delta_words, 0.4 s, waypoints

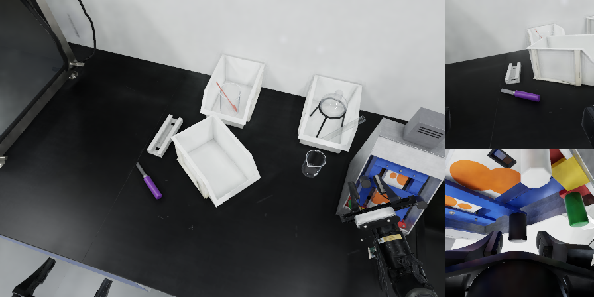R 347 649 313, -15 -4 99, -84 54 -10, 41. L -281 623 102, 32 6 94, 93 19 -33, 98. Camera 790, 0 84 54, 100 -1 0

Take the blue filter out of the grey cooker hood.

R up 1 tipaway 0 close 41
